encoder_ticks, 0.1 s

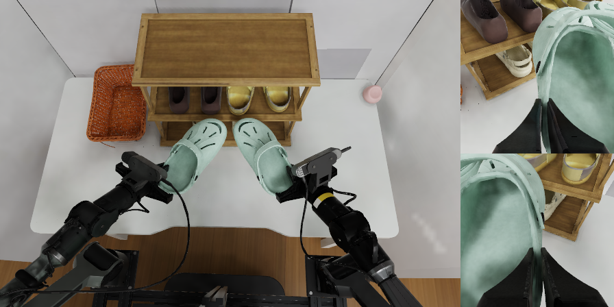R joints 26 48 -26 7 18 -5, 242 -173 249, 70 42 -58, 48 -88 -6, 6. L joints -32 46 -26 -8 18 6, 231 160 256, 67 -45 -58, -50 -86 8, 6. Camera -25 -31 1021, 37 2 -93, 4 -100 -1
2343,2591,1747,2132,2255,1995,6,1686,2575,1749,1958,2250,2111,6

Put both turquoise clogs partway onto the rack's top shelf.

2380,2552,1584,1991,2447,2141,0,1634,2537,1582,2135,2445,1933,0
